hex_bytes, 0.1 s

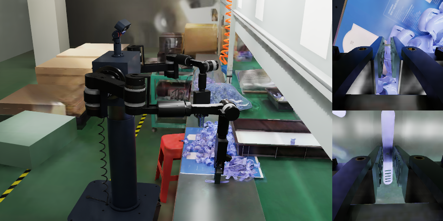R 227 821 1352, -5 100 0, -4 0 -100, 14. L 207 789 1924, 0 100 0, 92 0 38, 8. Base. Camera 856, 0 34 94, 100 0 0

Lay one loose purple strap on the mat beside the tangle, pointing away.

7FE8098328067FF830DEB7E08347D68017FF79EEF1800800800
